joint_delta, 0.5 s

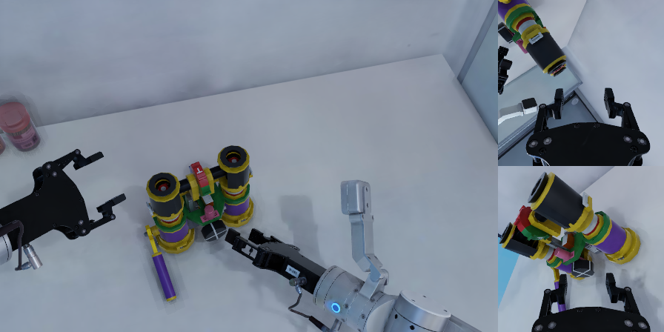R joints 16 39 -43 -100 89 7 -9, 508 -68 68, 75 59 -29, 22 -65 -73, 49. L joints -112 54 127 -99 127 5 11, 550 104 221, 58 -70 -42, 76 28 58, 50. Camera 205 -3 744, 53 -12 -84, -21 -98 0

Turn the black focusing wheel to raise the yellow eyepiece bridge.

R548631507409433586475502 L500500500500500500500501
